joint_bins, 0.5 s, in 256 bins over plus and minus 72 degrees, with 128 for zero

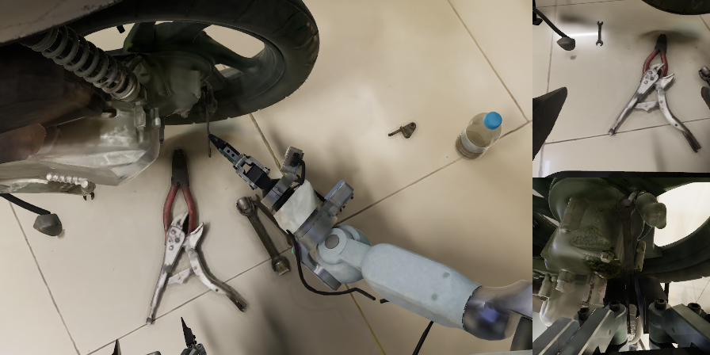R joints -57 78 -10 57 103 14 -46, 542 -27 228, 91 37 17, 22 -9 -97, 8. L joints 114 -73 -29 -124 -12 14 -2, 309 200 245, 82 -14 -56, -16 -99 2, 101. Camera 171 70 1337, 24 -12 -96, -47 -88 0

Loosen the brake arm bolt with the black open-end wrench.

138 135 124 102 129 133 105 0 128 128 128 128 128 128 128 255
